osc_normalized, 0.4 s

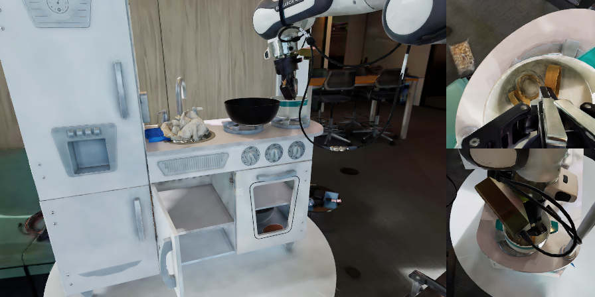R 676 -98 509, -14 -17 -98, -53 84 -7, 2. Camera 1 543 669, 83 -45 -32, -48 -87 -3

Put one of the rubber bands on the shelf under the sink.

[0.019, 0.035, 0.300, -0.010, -0.079, 0.001, 0.99]
